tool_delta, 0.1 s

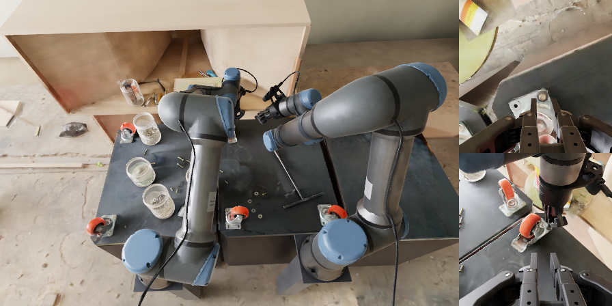R 114 864 786, -54 73 41, 61 1 79, 18. L -6 1044 921, -1 100 0, 94 0 -34, 19. Camera 1089, -2 83 56, 100 2 0

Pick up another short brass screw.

R500500500500500500499 L501501497500500500501
